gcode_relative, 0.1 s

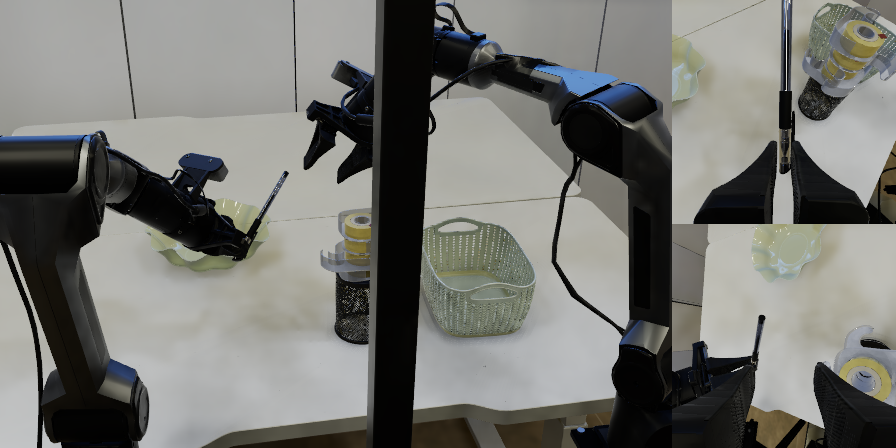R 337 27 275, 28 53 -80, 14 -85 -52, 45. L 298 157 176, 42 -60 -68, -73 -67 14, 10. Camera -709 145 737, 88 -11 -47, -12 -99 0

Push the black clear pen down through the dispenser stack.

T1 G91 G1 X1.8 Y4.2 Z1.9 A1.6 B0.5 C-0.1 S43.9
T2 G91 G1 X-0.2 Y0.5 Z-0.8 A0.1 B0.1 C-0.2 S0.0
